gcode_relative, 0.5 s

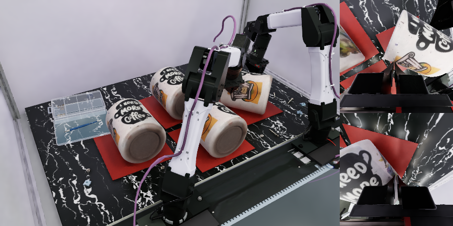R 344 -321 89, 7 19 -98, 15 -97 -17, 0. L 306 -143 122, 50 -42 -75, -49 -86 15, 0. Camera -424 576 752, 69 -41 -60, -52 -85 0

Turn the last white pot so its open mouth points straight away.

T1 G91 G1 X-28.4 Y1.1 Z0.7 A1.6 B-2.2 C-1.3 S0.0
T2 G91 G1 X26.3 Y-9.1 Z-1.1 A-0.4 B2.3 C-1.0 S0.0
